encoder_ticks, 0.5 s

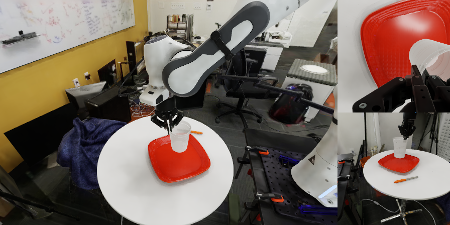R joints 4 19 -6 -117 0 128 -112, 560 -22 156, -13 -2 -99, -94 -32 13, 6. Camera 461 462 601, 17 -79 -58, -98 -22 1
2090,2267,1983,718,2050,3505,777,6

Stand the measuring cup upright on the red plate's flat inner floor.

2101,2290,1988,680,2044,3587,806,0
